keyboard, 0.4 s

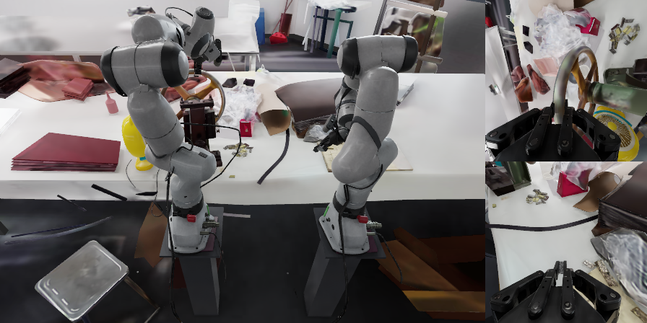R 384 914 1143, -53 79 31, 49 -1 87, 13. L -216 571 1290, -23 86 46, 7 49 -87, 22. Camera 966, 0 66 75, 100 0 0

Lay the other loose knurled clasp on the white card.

R> d45 r1 s2 e3 x12 L> d16 f6 w4 k2 j6 x22
